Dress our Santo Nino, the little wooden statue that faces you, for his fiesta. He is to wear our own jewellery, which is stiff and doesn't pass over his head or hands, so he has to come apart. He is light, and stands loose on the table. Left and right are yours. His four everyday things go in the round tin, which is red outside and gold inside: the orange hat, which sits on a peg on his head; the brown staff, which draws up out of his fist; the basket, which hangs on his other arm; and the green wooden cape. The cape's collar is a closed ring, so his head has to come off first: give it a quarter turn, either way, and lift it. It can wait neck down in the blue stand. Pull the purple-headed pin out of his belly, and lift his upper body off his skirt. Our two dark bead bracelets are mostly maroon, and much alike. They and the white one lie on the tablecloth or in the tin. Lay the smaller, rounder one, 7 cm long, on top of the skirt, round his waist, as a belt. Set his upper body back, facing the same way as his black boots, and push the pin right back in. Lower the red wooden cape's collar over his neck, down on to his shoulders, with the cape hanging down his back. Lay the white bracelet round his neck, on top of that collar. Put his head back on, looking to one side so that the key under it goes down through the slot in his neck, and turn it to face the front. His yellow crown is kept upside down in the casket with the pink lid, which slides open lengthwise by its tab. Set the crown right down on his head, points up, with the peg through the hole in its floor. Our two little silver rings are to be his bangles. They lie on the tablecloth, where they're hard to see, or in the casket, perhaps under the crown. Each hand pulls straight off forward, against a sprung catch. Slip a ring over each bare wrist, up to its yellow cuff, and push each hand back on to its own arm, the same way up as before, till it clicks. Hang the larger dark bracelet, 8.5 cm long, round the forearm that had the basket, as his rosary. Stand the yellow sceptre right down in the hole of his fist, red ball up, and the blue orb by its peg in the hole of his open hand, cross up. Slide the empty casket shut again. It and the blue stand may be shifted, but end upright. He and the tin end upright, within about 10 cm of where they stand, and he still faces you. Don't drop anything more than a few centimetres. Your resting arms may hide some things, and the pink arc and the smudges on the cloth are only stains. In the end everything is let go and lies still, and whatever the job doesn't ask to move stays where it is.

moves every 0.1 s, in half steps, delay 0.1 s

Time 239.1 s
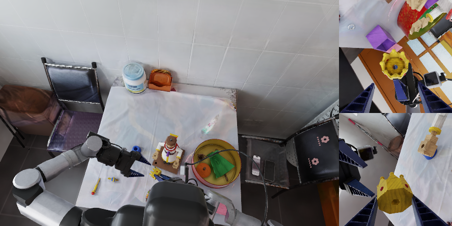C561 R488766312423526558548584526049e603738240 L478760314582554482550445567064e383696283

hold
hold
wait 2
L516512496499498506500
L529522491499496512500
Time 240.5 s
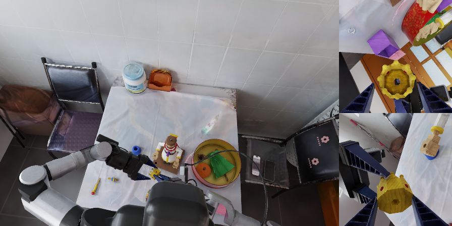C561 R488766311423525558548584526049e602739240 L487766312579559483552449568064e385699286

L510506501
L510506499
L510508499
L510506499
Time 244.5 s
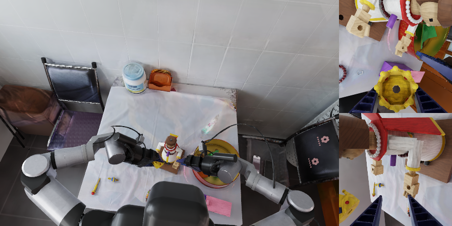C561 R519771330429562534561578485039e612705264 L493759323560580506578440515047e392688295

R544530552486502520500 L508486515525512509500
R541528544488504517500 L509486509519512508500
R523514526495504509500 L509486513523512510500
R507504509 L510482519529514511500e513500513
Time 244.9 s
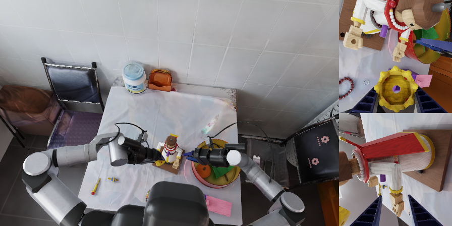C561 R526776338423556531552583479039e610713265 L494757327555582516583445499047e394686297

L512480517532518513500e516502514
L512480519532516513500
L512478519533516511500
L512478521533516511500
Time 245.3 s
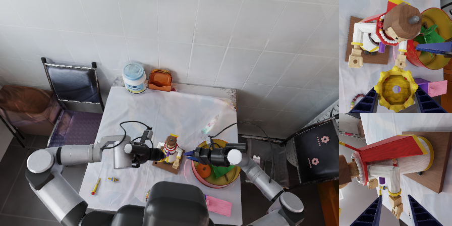C561 R526776338423556531552583479039e610714265 L496752331550582529586455477047e398685300

L512480519532516513500
L512480519532516513500
L512480519532516513500
L512480519532516513500
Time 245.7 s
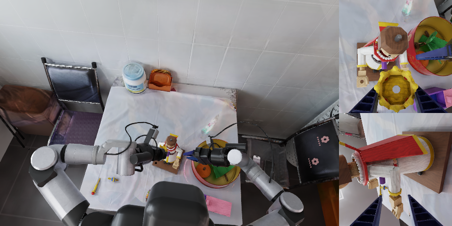C561 R526776338423556531552583479039e610714265 L498748336546578543587471459047e401684303

L512480517532516513500
L509484513527514511500
L509490509519512508500
L507492509517510506500
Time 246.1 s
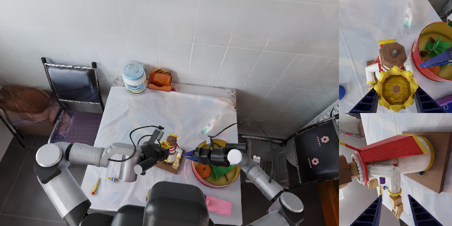C561 R526776338423556531552583479039e610714265 L499745339545572553584487447047e404684305

L507492509517508506500
L507494507515508506500e507514507
L507494509515508506500e507516505
L505496506510506503500
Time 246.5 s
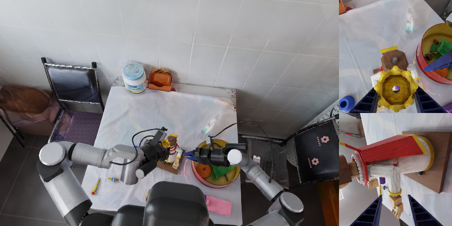C561 R526776338423556531552583479039e610714265 L500744342544568558581498441047e406685306

L504502502506504501500
L502506500
L504506498
L502502500
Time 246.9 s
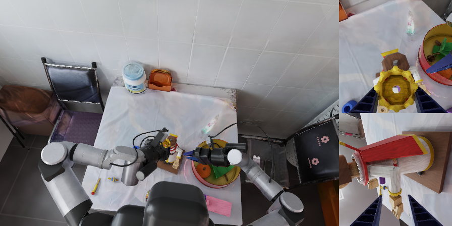C561 R526776338423556531552583479039e610714265 L501744342544567559580500440047e406686307

hold
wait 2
L516502520
L530502541
L535502547
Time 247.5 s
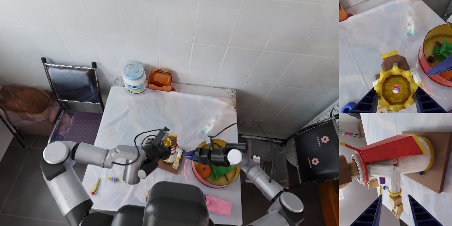C561 R526776338423556531552583479039e610714265 L504745346544567559580500440047e408687308

L528502539
L521504530
L512502517
L506508503
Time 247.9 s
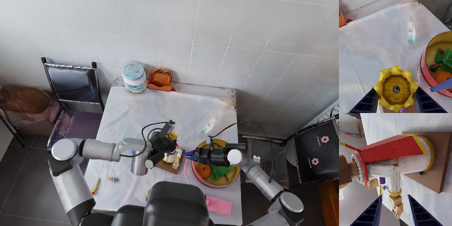C561 R526776338423556531552583479039e610714265 L508746353544567560580500440047e413688310

L504514498
L502518500
L502518500
L502512498e500518500
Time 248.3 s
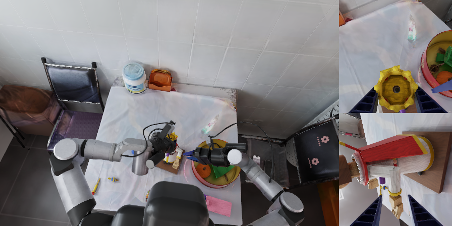C561 R526776338423556531552583479039e610714265 L508749353544567560580501440047e413690311

L502510498e500518500
L502510500
L502512500
L502512500
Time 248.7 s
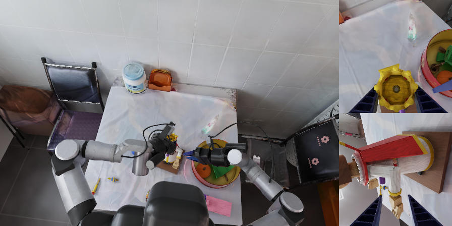C561 R526776338423556531552583479039e610714265 L508751353544567560580500440047e413693311

L500510500
L502504500
hold
hold
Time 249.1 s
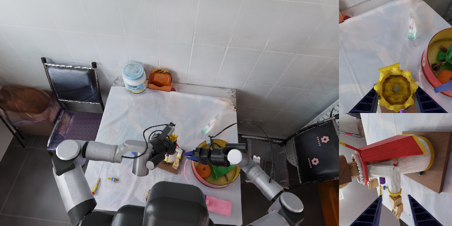C561 R526776338423556531552583479039e610714265 L508752353544567559580501440047e413693311

hold
L502500500500500500514
L502500500500500500513
L500500500500500500508
hold
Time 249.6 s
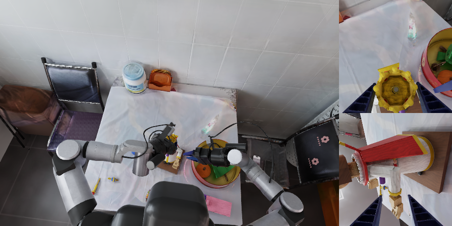C561 R526776338423556531552583479039e610714265 L508752352544567559580500440059e412693310

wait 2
L483476476
L465450451
L481474438493498507494
L501514434483496512494
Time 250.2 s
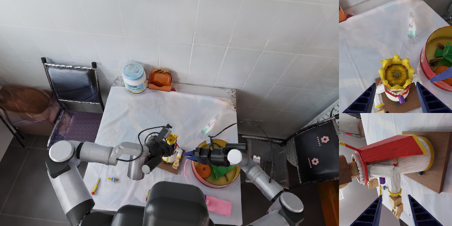C561 R526776338423556531552583479039e610714265 L503747345542569559581501442057e412690310

L509522449485498510493
L521522466486486503488
L537528468482476500490e573532526
L537544468484480502489e573544522
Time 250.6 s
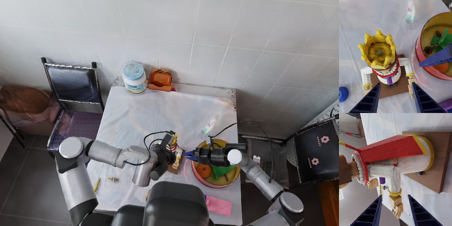C561 R526776338423556531552583479039e610714265 L508753335534578553586497450043e421692314

L526554475488484505492
L518558480491486507500
L511534489494492505500
L505528491498494504500
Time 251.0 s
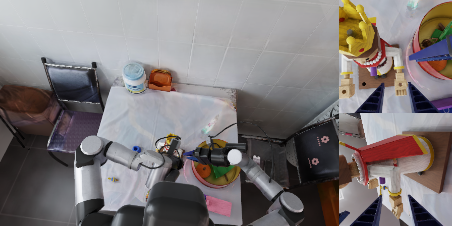C561 R526776338423556531552583479039e610714265 L513763331526582550591496458035e433699316

L505532491498494504500
L505534489497496506500
L503524494498496504500
L504518496
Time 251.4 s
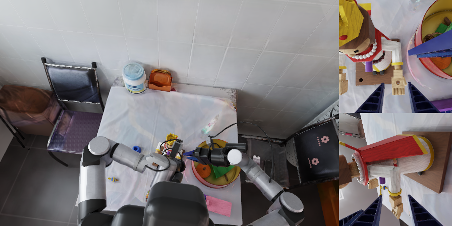C561 R526776338423556531552583479039e610714265 L514768330522584550592498462035e438702317

L502516496498498502500
L502514496
L502512496498498502500e514492503
L500514496500496504500e514490503
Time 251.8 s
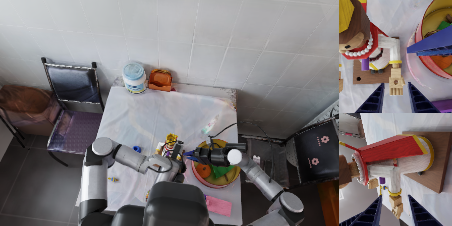C561 R526776338423556531552583479039e610714265 L514771329520584550593499463035e440703316

L504510496
L502508498
hold
hold
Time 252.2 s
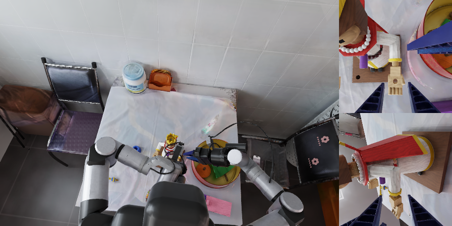C561 R526776338423556531552583479039e609715265 L514773328519584550593501464035e442703317

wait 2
R486510505 L503516508
R475518511500498500500 L506528515
R481514508 L503524510
R489512507 L503518510498498500500
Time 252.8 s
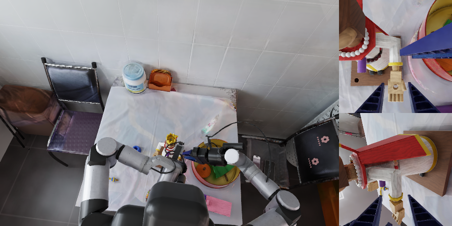C561 R522778339422555530552583480039e607716267 L515776330518584550594501465035e442704316

R487512507 L505518510
R485512506 L503518510
R490508505 L503514506
R492508505 L502510504
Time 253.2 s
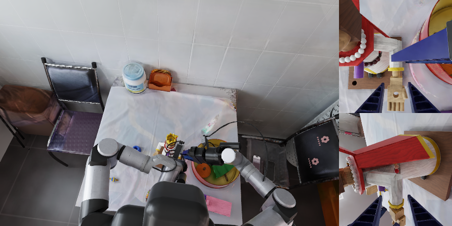C561 R519780340422556530552583480039e605718269 L516780332518585550594500465035e442706316

R492508505 L502510504
R492508505 L503512506
R492508505 L503512506
R492508505 L502510504
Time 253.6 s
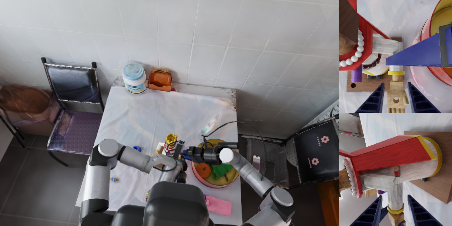C561 R518782341422556530552583480039e604719270 L516782334518585550594500465035e443707316

R494506503 L502506502
R498502502502500500461 L502504500500502500464
R500502500502500500461 L502502500500502500464
R500502500500500500477 L500500500500500500479
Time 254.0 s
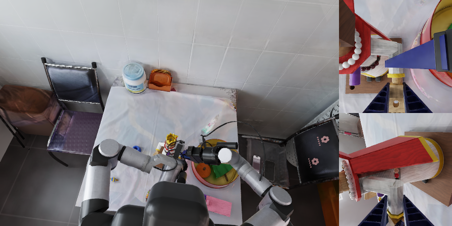C561 R517782342422555530552583480021e604720270 L516783334518585550594500465017e443707316

R500500500500500500480 L500500498500500500483
R500500500500500500480 L500500498500500500483
R500500500500500500480 L500500500500500500483
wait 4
L500500498496496500490
L500500498494492503490
L497502492494494503490
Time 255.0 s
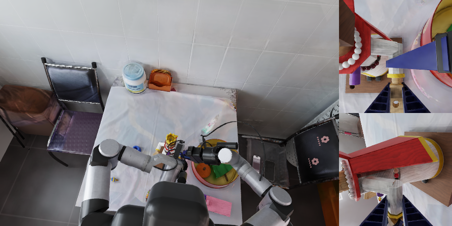C561 R517782342422555530552583480021e604720270 L516783334516586549595501467017e443707316

L497502486
L497502486
L496502484
L494502485
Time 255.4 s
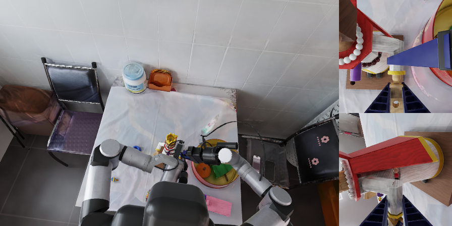C561 R517782342422555530552583480021e604720270 L516783333515586549595501469017e444707316

L494502483
L496500484
L495500488
L497500494
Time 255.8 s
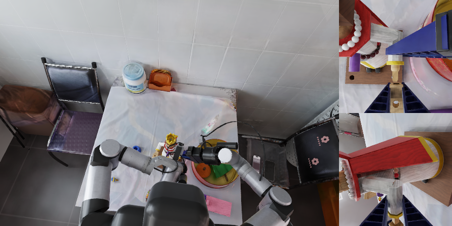C561 R517782342422555530552583480021e604720270 L515783329516586548595500468017e444708316

hold
hold
hold
R505500506500492500490 L490494479
R509500511500486500490 L484488461
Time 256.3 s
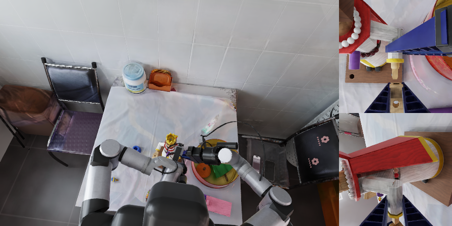C561 R517782342422555528552583482021e603720271 L514782328515586548595501469017e444708316

R509500513500488500490 L486488459
R509500513500492500490 L488490467
R507500509 L492494481
R509500513500492500490 L497498492
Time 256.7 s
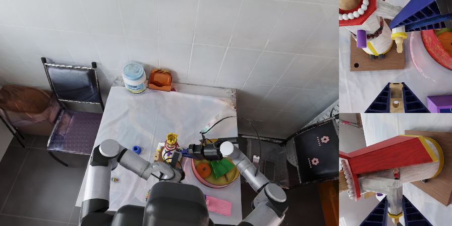C561 R518782343420555522553583485021e599721275 L512780321516586548595500468017e443707316

R512500519500486500490 Le502482504
R512500521500486498490 Le504478504
R510500515500494498490
R507500511500496500490
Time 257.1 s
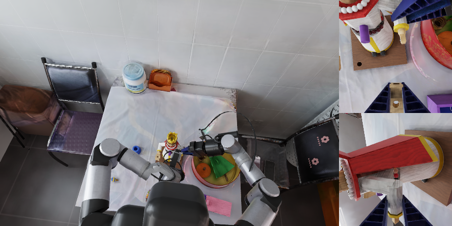C561 R520782346418555515555583490021e594721280 L512780321516586548595501468017e444705316

R507500511502492500490
R510500515500490500490
R510500515500490500490
R510500515500492500490 Le504484504
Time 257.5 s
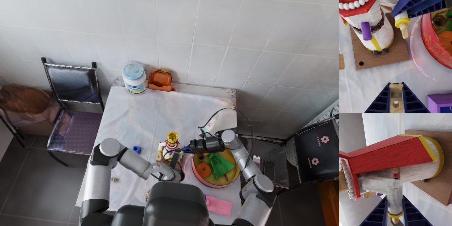C561 R521782347417555508555584494021e589721285 L511780321515586548595501468017e444705316

R507500511 Le504484504
R505500508
R502500504
hold
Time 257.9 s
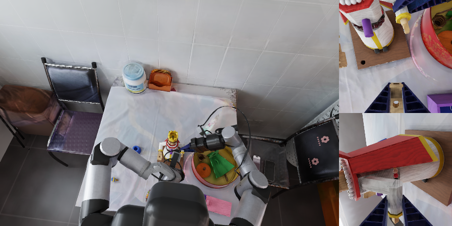C561 R521782348417555507555584495021e585721287 L511780321515586548595501468017e442702316

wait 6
R500500500500500498514 L475492513498504500490
R500500500500500498512 L448482524498508500490
R500498498502500500510 L448480526498506500490
R521486490 L450480521498506500490
R543474485498498498500 L444478524498508500490
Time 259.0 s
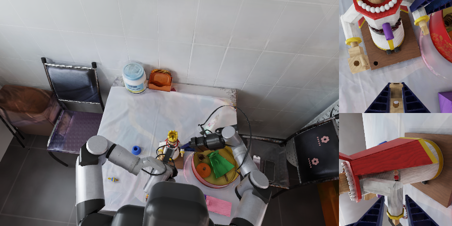C561 R523781349417556508556583496032e588719286 L501776326517587546593500464017e430697316

R543472487 L448482522498506500490
R524488463497500490500 L452482521498506500490e431488479
R515504436496500480500 L446480524498508500490e427486472
R508512425496496478500 L448480526498504500490
